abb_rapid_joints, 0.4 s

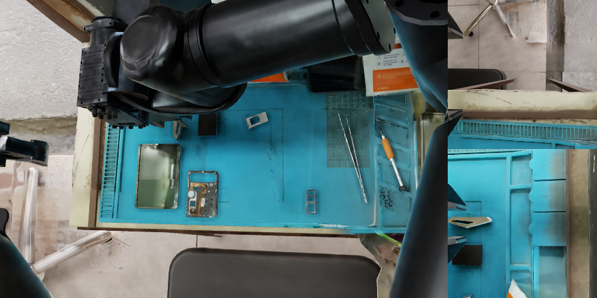R joints -79 -17 108 -102 -163 0 -72, 323 46 45, -1 0 -100, 0 -100 0, 31. L joints -67 79 -91 -131 150 34 72, 257 253 93, 0 0 -100, 0 -100 0, 77. Camera 145 -197 726, 18 23 -96, 3 -97 -23
T_ROB_R: MoveAbsJ [-78.8,-16.6,108.1,-102.4,-162.9,0.1,-72.4], vmax, fine, tool0;
T_ROB_R: g_MoveTo 30.7;
T_ROB_L: MoveAbsJ [-67.1,79.5,-90.5,-131.4,150.3,34.1,71.9], vmax, fine, tool0;
T_ROB_L: g_MoveTo 77.4;

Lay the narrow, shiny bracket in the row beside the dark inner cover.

T_ROB_R: MoveAbsJ [-78.4,-16.1,108.5,-101.3,-162.5,0.5,-71.7], vmax, fine, tool0;
T_ROB_R: g_MoveTo 29.8;
T_ROB_L: g_MoveTo 78.2;
